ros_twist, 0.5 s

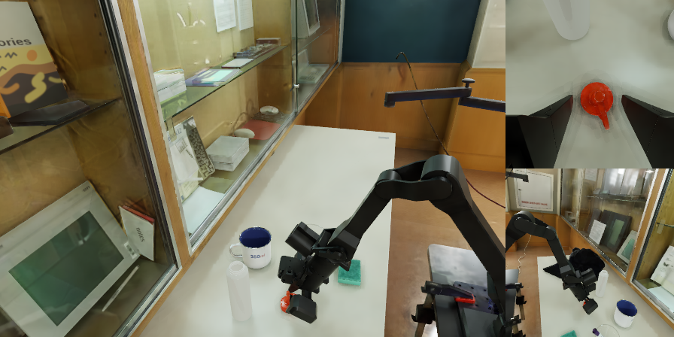R 444 -52 27, 49 8 -87, 16 -99 -1, 60. Camera 306 507 738, 32 -81 -49, -94 -33 -6

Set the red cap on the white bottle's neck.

twist: {linear: {x: 0.007, y: 0.001, z: -0.016}, angular: {x: 0.00, y: 0.00, z: 0.00}}
gripper: {position: 0.059}
